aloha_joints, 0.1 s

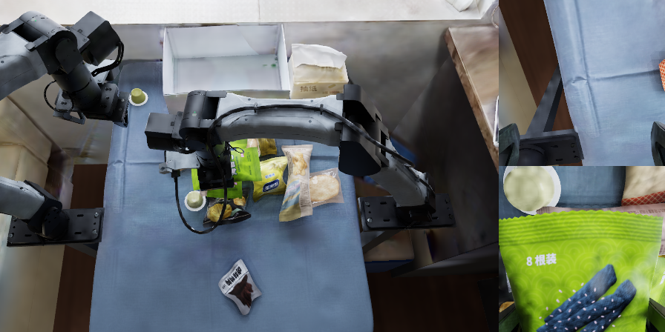R joints 80 130 121 -82 4 -14, 88 26 91, 7 -4 -100, 100 7 7, 76. L joints -37 82 73 -82 0 -29, 183 261 155, -1 0 -100, -14 -99 0, 89. Camera -225 -27 860, 38 -2 -92, -4 -100 0
[-0.654, 1.425, 1.276, -1.434, 0.002, -0.513, 0.90, 1.394, 2.273, 2.109, -1.432, 0.073, -0.244, 0.78]

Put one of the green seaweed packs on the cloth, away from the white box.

[-0.844, 1.489, 1.321, -1.406, 0.007, -0.728, 0.90, 1.490, 2.016, 1.761, -1.322, 0.055, -0.139, 0.75]
